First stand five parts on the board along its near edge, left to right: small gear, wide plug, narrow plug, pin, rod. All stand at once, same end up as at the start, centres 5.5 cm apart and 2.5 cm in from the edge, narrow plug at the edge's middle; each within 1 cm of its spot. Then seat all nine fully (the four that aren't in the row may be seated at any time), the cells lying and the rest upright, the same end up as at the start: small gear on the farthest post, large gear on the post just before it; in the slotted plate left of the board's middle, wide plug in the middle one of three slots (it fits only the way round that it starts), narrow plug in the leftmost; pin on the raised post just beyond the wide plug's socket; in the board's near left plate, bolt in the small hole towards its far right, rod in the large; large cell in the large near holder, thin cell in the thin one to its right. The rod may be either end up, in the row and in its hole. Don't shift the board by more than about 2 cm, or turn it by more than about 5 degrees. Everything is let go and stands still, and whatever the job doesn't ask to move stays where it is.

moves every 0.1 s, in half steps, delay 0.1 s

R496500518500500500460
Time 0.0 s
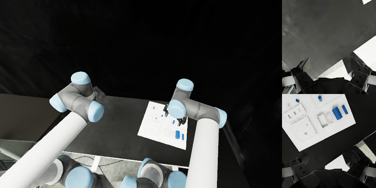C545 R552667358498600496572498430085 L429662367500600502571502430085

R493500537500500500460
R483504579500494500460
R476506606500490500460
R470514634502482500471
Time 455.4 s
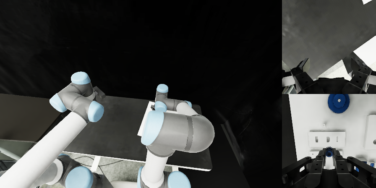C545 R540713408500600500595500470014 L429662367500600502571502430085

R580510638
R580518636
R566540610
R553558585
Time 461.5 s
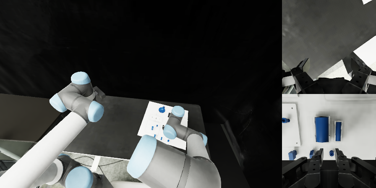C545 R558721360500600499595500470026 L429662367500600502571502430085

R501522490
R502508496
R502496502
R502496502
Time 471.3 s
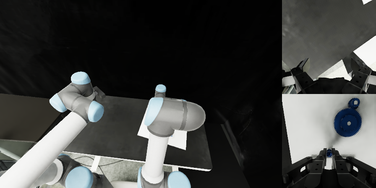C545 R539727420500600499595499470011 L429662367500600502571502430085

R500494500
R500494500
R500494502
R500496502
R500496502
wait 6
R500498500
R500500498
R500502498
R500506498
R500508500
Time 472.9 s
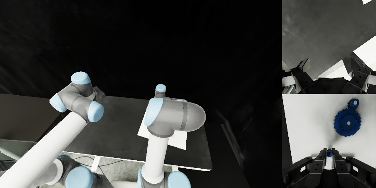C545 R539726420501600500595499470011 L429662367500600502571502430085

R500512498
R500510498
R500508496
R500508496
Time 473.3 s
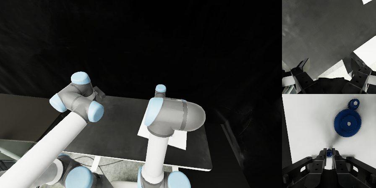C545 R539727420501600500595499470011 L429662367500600502571502430085

R500508496
R500506498
R500506498
R500506498
R500506498
R500506498
R500506498
R500504498
hold
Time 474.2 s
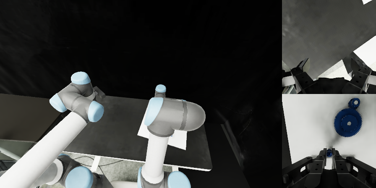C545 R539728420501600500595499470011 L429662367500600502571502430085

hold
hold
R500504498
R500506498
R500506498
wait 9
R500500500500500500514
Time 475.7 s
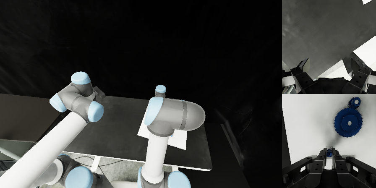C545 R539728420501600500595499470011 L429662367500600502571502430085

R500500500500500500511
R500482500500500500511
R500462500
R496440476
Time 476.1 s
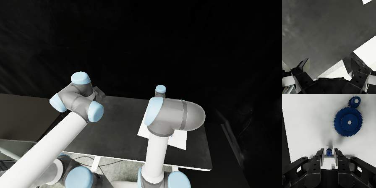C545 R539727419500600499595499470022 L429662367500600502571502430085

R494428453
R488440409
R484456384
R480476362
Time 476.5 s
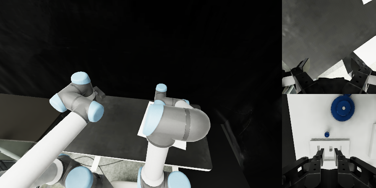C545 R538718407500600498595499470022 L429662367500600502571502430085

R482482364
R482494362
R482498362
R485512380
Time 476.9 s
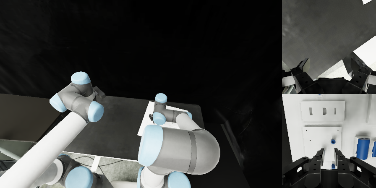C545 R534717381500600498595499470022 L429662367500600502571502430085

R487524400
R493534445
R496532474
R502518500
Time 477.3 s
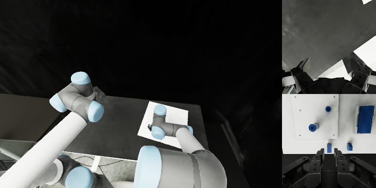C545 R532722365500600499595499470022 L429662367500600502571502430085

R502504502
R501496506
R502496504
R501496506
R502494504
R501494506
R501494506
R501494506
R501494506
R501494506
R501494506
R501494506
R501508506
R499524506
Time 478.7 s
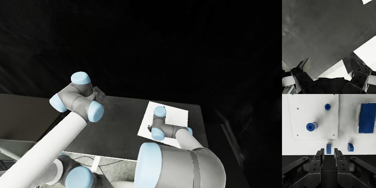C545 R532724364500600499595499470022 L429662367500600502571502430085

R500532502
R500528500
R500516500
R500506500
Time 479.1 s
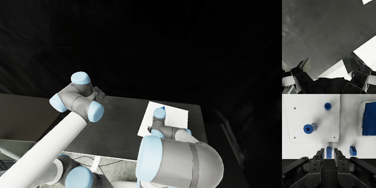C545 R532729365501600500595499470022 L429662367500600502571502430085

hold
hold
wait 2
R500498502500500500478
R500498502500500500478
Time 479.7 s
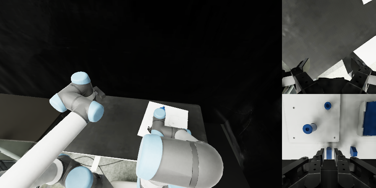C545 R532729364501600500595499470021 L429662367500600502571502430085

R500498502500500500480
R500498502500500500490
R500480502500500500490
R500462502500500500490
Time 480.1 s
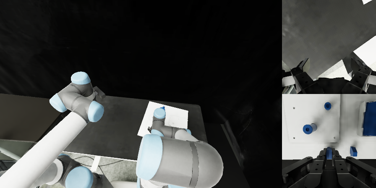C545 R532729365500600499595499470011 L429662367500600502571502430085

R500444502
R500444502
R500462502
R500482504
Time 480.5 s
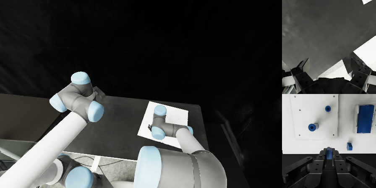C545 R532721364500600499595499470011 L429662367500600502571502430085

R500496502
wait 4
R503494516
R505488531
R512488571
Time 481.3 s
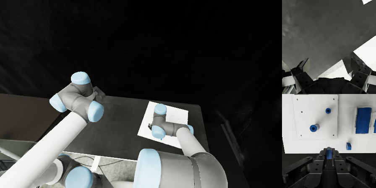C545 R532719366501600499595499470011 L429662367500600502571502430085

R515494598
R519500626
R520502630
R520508634
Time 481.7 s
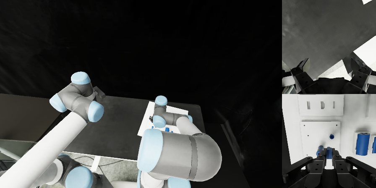C545 R535717384501600500595499470011 L429662367500600502571502430085

R520516630
R515534600
R512548571
R505548533
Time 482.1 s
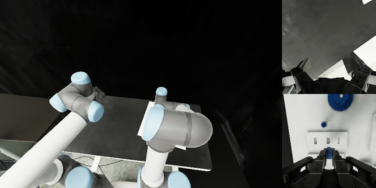C545 R538719404501600500595499470011 L429662367500600502571502430085

R503538516
R500520500
R500510498
R500504498
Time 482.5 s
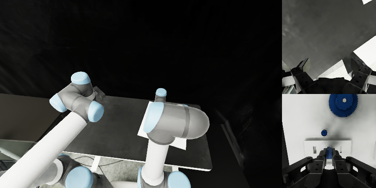C545 R539726408501600500595499470011 L429662367500600502571502430085

R500504498
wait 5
R500504498
R500506498
R500508498
R500508500
R500508500
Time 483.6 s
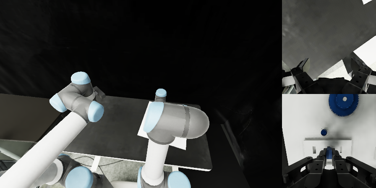C545 R539727408501600500595499470011 L429662367500600502571502430085

R500506500
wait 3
R500506498
R500512498
R500510500
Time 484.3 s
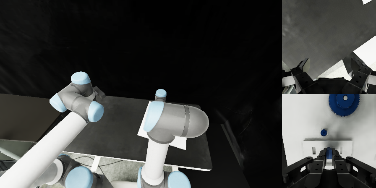C545 R539728408501600500595499470011 L429662367500600502571502430085

R500506500
hold
hold
R500500498500500500514
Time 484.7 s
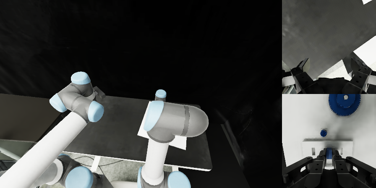C545 R539729408501600500595499470011 L429662367500600502571502430085

R500500498500500500511
R500480498500500500511
R500460500
R505440466
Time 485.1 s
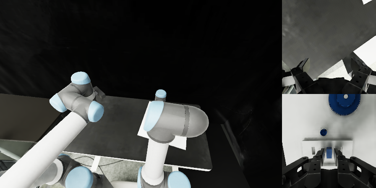C545 R539728407500600499595499470022 L429662367500600502571502430085

R510434435
R516448387
R518466369
R519486351
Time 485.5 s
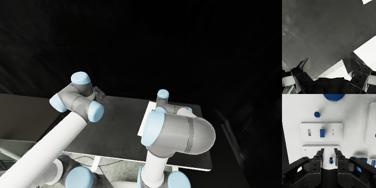C545 R540719394500600499595499470021 L429662367500600502571502430085

R521490353
R520506367
R517518383
R510528429
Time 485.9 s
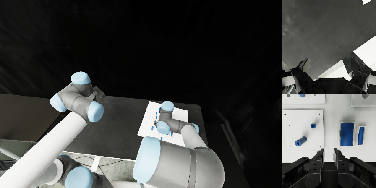C545 R544719368500600499595499470021 L429662367500600502571502430085

R506532460
R503520492
R502508496
hold
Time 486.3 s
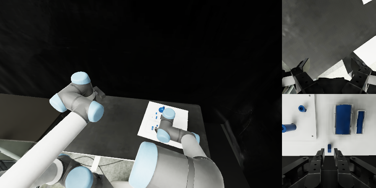C545 R545724361500600499595499470021 L429662367500600502571502430085

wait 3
R500512502
R500528502
R500534500
R500530498
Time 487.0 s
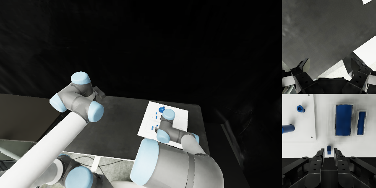C545 R545727361501600500595499470021 L429662367500600502571502430085

R500516498
R500510498
R500502500
hold
